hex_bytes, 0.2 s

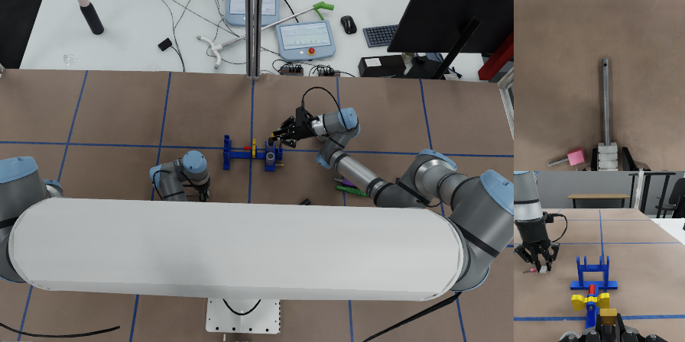R 95 1364 743, -85 53 4, 4 -1 100, 20. L -194 1490 545, 1 100 0, -7 0 100, 32. Camera 1505, 1 92 40, 100 -1 0

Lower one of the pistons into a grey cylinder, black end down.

7CA7FC825800800800FFD800800800800800800A1C
